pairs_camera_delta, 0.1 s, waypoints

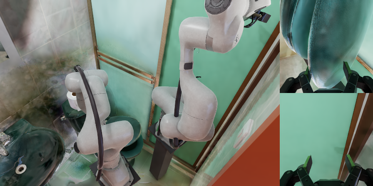R 428 -308 740, 67 -21 71, 68 55 -48, 87. L -191 378 1463, 57 12 81, 2 -99 13, 80. Camera 1137, 5 -69 -73

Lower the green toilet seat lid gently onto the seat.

R: position x=+0 y=+0 z=-1 rotation rx=-0.3 ry=+0.0 rz=+0.4 grip=+1 | L: position x=+5 y=+35 z=+34 rotation rx=+4.7 ry=+3.3 rz=+5.4 grip=-1
